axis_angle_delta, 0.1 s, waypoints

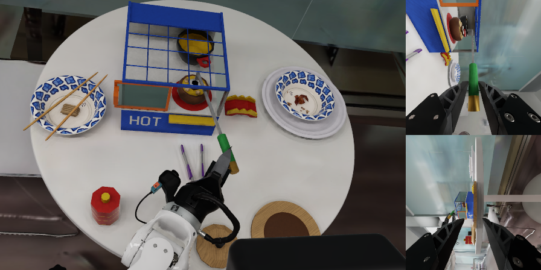R 130 -282 8, 96 27 1, 0 1 -100, 36. L 369 -92 175, 81 -58 0, 0 0 100, 18. Camera 5 141 856, 50 -23 -83, -13 -97 19

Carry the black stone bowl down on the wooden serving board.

right position: 0.1 -0.5 -0.3; rotation: -0.50 0.36 -0.78 0.7; gripper: 3.6
left position: 0.0 0.0 0.0; rotation: 0.57 0.55 -0.61 0.1; gripper: 0.0
